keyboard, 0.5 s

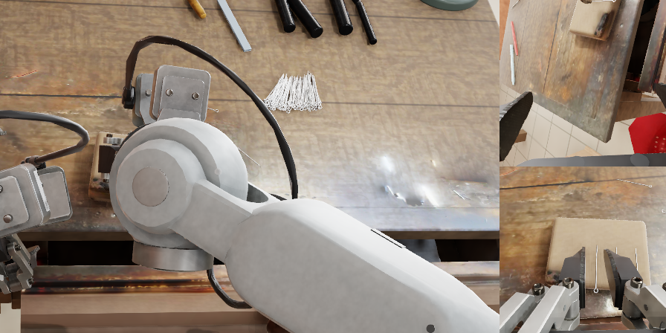R 29 778 689, -4 73 68, 100 0 5, 20. L -81 736 595, 17 67 72, 37 64 -67, 100. Camera 831, 13 74 66, 99 -17 0

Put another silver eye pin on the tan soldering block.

R> d38 f1 w65 i7 q18 j3
